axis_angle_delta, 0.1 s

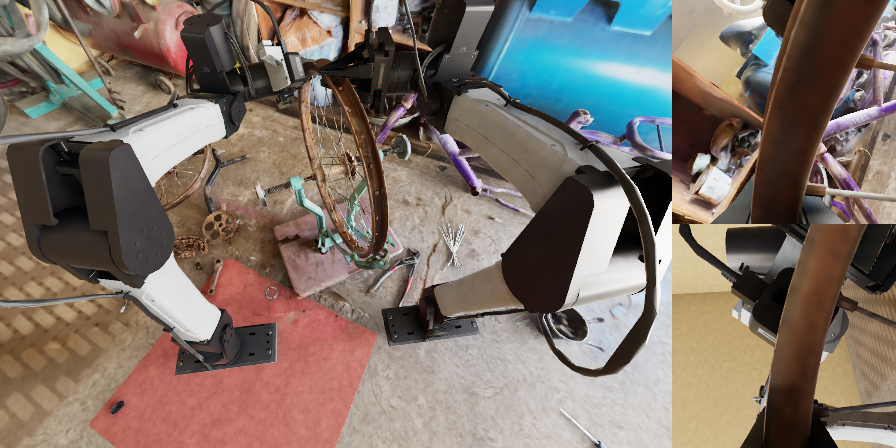R 326 -38 593, 7 100 0, -2 1 -100, 15. L 444 -21 548, 31 -95 0, -59 -19 -79, 14. Camera -60 -3 790, 51 -6 -86, -12 -99 0

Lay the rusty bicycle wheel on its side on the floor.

right position: 0.0 0.0 0.0; rotation: 0.03 1.00 0.09 0.1; gripper: 0.0
left position: 0.0 0.0 0.0; gripper: 0.0
